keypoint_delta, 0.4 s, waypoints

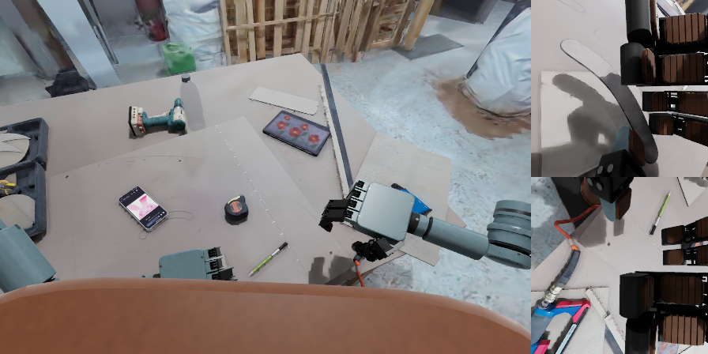R 204 544 258, 2 100 2, 62 0 -79, 58, tips -74 -68 112, -85 -135 118, -63 -150 116, -14 -81 61, 5 -92 52. L -100 651 168, -2 96 28, 83 -14 55, 15, tips -67 82 99, -71 112 107, -44 110 99, -12 82 61, 8 92 53. Base. Camera 687, 2 79 61, 100 -3 0

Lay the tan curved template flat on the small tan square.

R500500500497500503503500496t500500500r500500501l500500501 L500515501497500497504499502t500500500i500500500m500500500r500500500l500500500
